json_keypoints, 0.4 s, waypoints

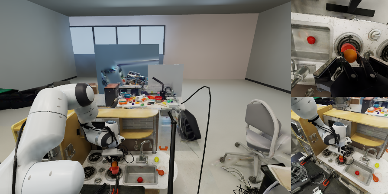R 558 -37 91, -1 -1 -100, -17 98 0, 39. Camera -281 -329 884, 95 7 -30, 8 -100 0
{"arm": {"points": [559.8, -36.4, 211.1, 563.5, -66.2, 91.3, 553.3, -8.2, 91.0]}}

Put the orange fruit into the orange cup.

{"arm": {"points": [558.9, -35.9, 210.4, 560.0, -46.4, 90.4, 556.4, -26.7, 90.3]}}
